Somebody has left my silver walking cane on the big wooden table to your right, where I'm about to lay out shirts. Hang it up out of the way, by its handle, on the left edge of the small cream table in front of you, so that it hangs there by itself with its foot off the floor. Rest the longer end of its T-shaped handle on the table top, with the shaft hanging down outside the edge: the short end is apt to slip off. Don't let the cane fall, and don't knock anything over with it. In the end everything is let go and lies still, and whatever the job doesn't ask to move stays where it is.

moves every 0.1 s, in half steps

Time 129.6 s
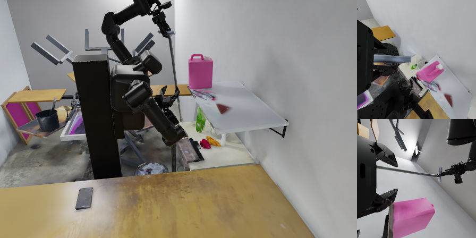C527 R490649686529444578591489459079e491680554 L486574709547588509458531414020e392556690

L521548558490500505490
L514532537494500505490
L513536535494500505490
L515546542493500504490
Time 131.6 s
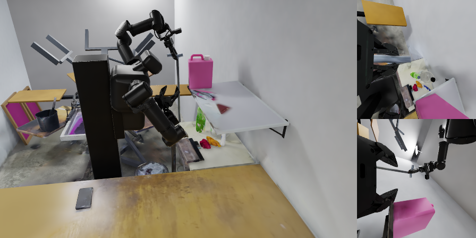C527 R490649686529444578591489459079e491680554 L500623746544590504489510401020e404576725

L508546509494478500490e503482488
L502560523496466501490
L497546516495478503490
L500546506493478502490e502474480
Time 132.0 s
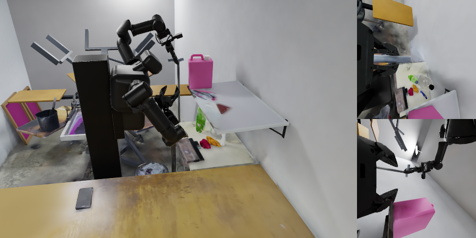C527 R490649686529444578591489459079e491680554 L502631749543590509507507401020e405574724

L505560512494468500490e504466472
L494552515494476505490
L492556512496478505490
L504562509496470501490
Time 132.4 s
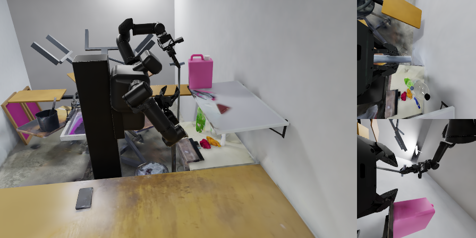C527 R490649686529444578591489459079e491680554 L503641753542590516527505404020e406569720

L496554505495478503490
L493556504495478503490
L500566508496470501490
L495558503495478503490
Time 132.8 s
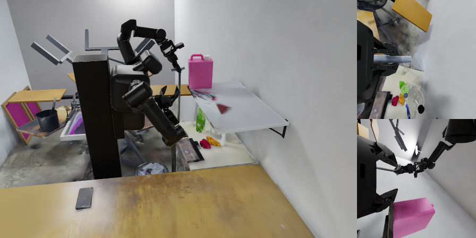C527 R490649686529444578591489459079e491680554 L503652755538590522545502411020e408569720

L492560500494478505490
L499566504496470501490
L498558499495478503490
L495562494494478505490
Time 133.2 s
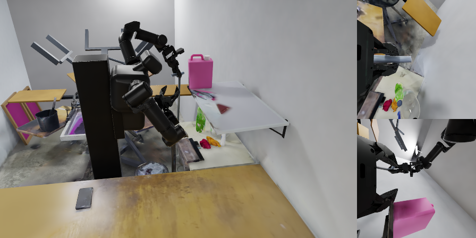C527 R490649686529444578591489459079e491680554 L504663757533590527560501420020e411570722

L500570500496470501490
L495564494496478501490
L494566492495478503490
L497572495495472503490
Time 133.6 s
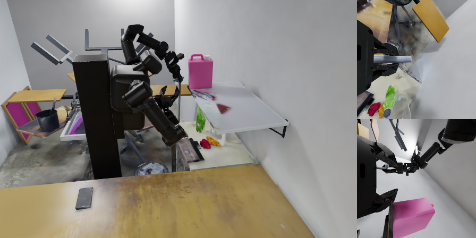C527 R490649686529444578591489459079e491680554 L504675759528590532575500434020e414573726

L496566493495478503490
L495568490495478503490
L497574495496472501490e516558538
L497568489496476501490e510562538
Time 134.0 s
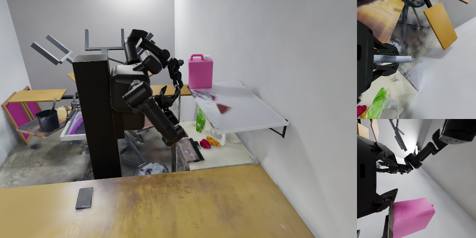C527 R490649686529444578591489459079e491680554 L504688759521591536586500450020e418582733

L498568485496478501490
L499572489498474501490
L498568487496478501490
L497570482496478501490
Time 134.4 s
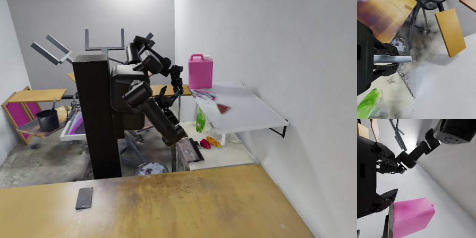C527 R490649686529444578591489459079e491680554 L503701759514591538594500466020e422596739

L499572489498474501490e511596526
L498572487496476501490e507600521
L498572485496476499490
L501572488498476499490
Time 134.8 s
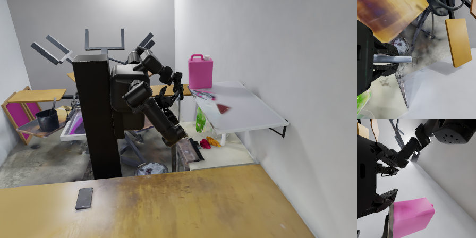C527 R490649686529444578591489459079e491680554 L503715758506591541599500485020e423616742

L498574485496476501490
L497576482494476500490
L500574485496476499490
L502568486497476497490
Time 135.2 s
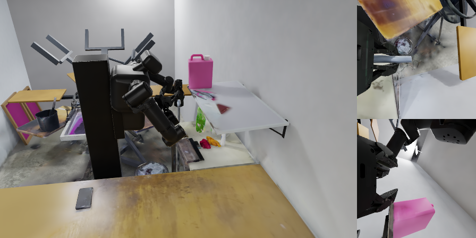C527 R490649686529444578591489459079e491680554 L502730757498592540600501503020e423640739

L502544486498486499490
L503536488498494499490
L504536493
L500536492498496499490
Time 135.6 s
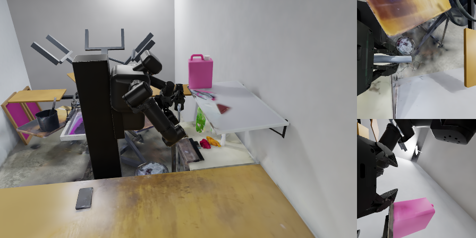C527 R490649686529444578591489459079e491680554 L502738755496592539600500509020e425649736

L498530491
L502524492e511504499
L502520494501500498490e510498501
L503512497
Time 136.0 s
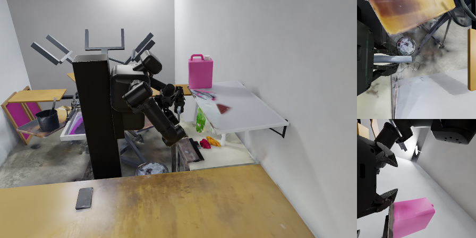C527 R490649686529444578591489459079e491680554 L502742754495592539599500510020e426651735

L503510497500500500490
L503510497
L501510496
L501512496498500499490
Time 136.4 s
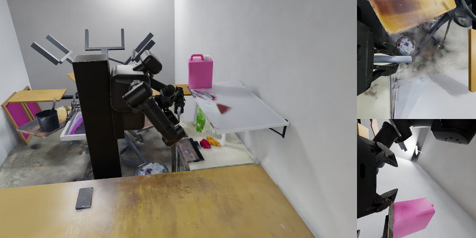C527 R490649686529444578591489459079e491680554 L502744754495592539599501511020e427652735

L502512494
L502506494e508494502
L504502495e507490504
L504498499
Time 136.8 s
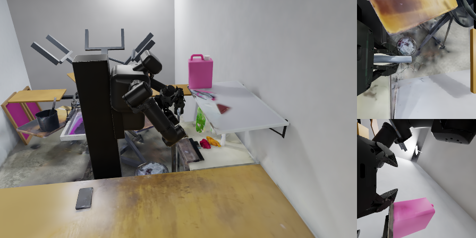C527 R490649686529444578591489459079e491680554 L502746754495592538599501512020e428652735

L505498497
hold
hold
hold
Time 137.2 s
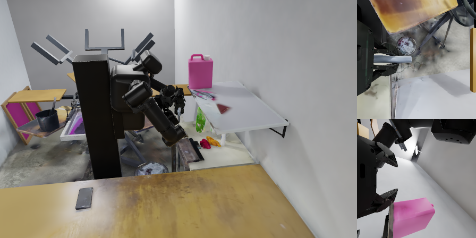C527 R490649686529444578591489459079e491680554 L502745754495592538599501511020e428652735

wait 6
L502528492498498499490
L504550487
L501554482496500499490
L499530489
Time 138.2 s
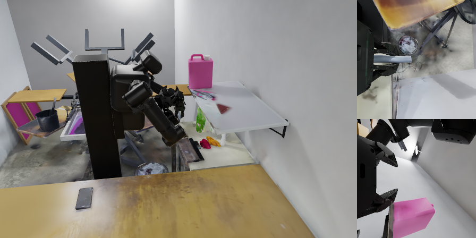C527 R490649686529444578591489459079e491680554 L503753751496593537599499512020e429656732

L499524496
L497530495
L498530493
L499522496498500501490
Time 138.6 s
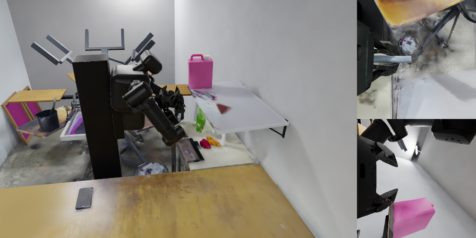C527 R490649686529444578591489459079e491680554 L503758750496593536599500512020e430659731

L501516496
L501514498
L502514499
L501512498
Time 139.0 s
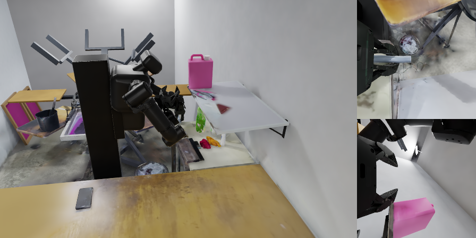C527 R490649686529444578591489459079e491680554 L503761750495593535599500512020e430660730

L500510500
L500512500
L500510500
L500506500e508496502
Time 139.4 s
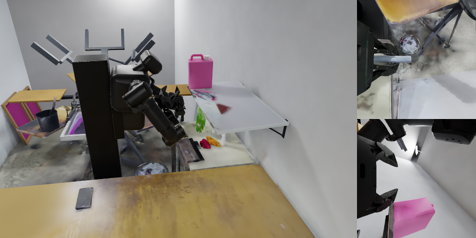C527 R490649686529444578591489459079e491680554 L503763750496593535599500512020e431661729

Le505494504
hold
hold
hold
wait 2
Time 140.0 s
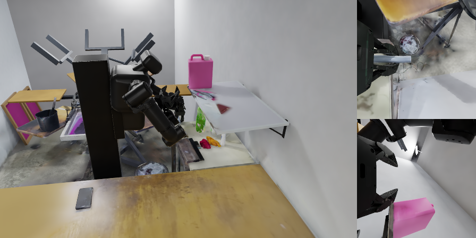C527 R490649686529444578591489459079e491680554 L503763750496593535599500512020e431661730

L500500500500500500540
L500500500500500500540
L500500500500500500538
L500500500500500500520
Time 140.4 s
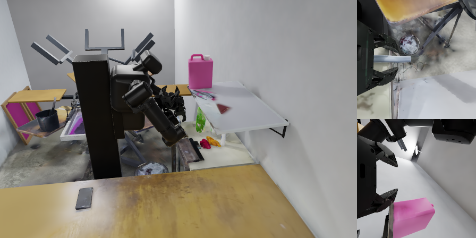C527 R490649686529444578591489459079e491680554 L503763750496593535599500512057e431661730

L500500500500500500507
hold
hold
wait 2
L499452504
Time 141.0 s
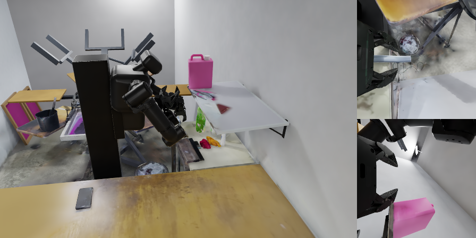C527 R490649686529444578591489459079e491680554 L503761750495593535599500512061e431659730

L498404508
L503382511
L498386506
L499434504
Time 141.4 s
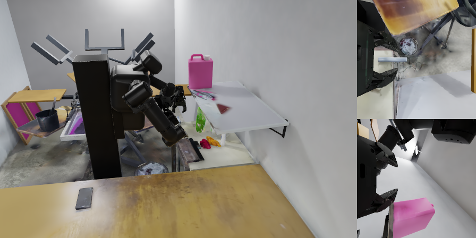C527 R490649686529444578591489459079e491680554 L503740752496593536599500512061e428648737

L499480502
L495504494
L497504497
L497504497
L497502497
L497502497
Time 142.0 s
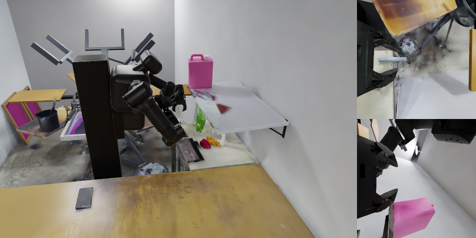C527 R490649686529444578591489459079e491680554 L503739752496593536599500512061e427646737

hold
hold
hold
hold
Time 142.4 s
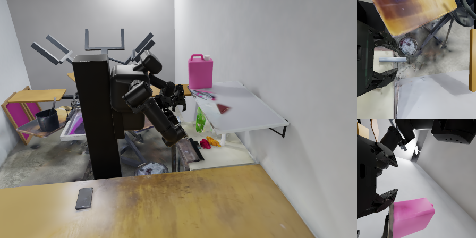C527 R490649686529444578591489459079e491680554 L502739752496593536599500512061e427646737

hold
hold
hold
hold
